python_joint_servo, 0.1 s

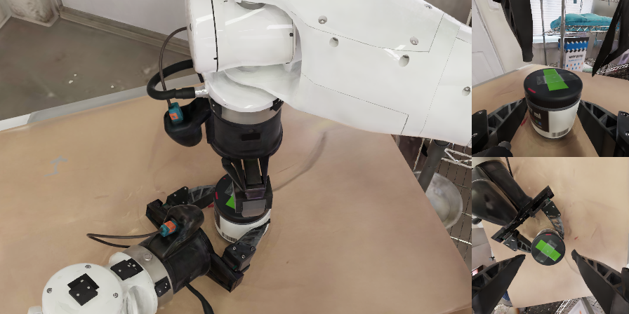R joints -10 -67 9 -63 -8 56 88, 519 -110 116, 0 0 -100, 96 -29 0, 81. L joints 67 -98 -88 -61 24 4 -63, 517 -107 43, 34 -89 -31, -93 -36 0, 72. Camera 184 54 716, 51 -24 -83, -42 -91 0
right.servo_j([-0.182, -1.178, 0.153, -1.107, -0.141, 0.983, 1.532])
right.gripper.move(0.081)
left.servo_j([1.169, -1.715, -1.538, -1.066, 0.418, 0.072, -1.095])
left.gripper.move(0.072)

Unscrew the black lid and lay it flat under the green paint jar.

right.servo_j([-0.192, -1.183, 0.111, -1.092, -0.059, 0.978, 1.457])
left.gripper.move(0.057)
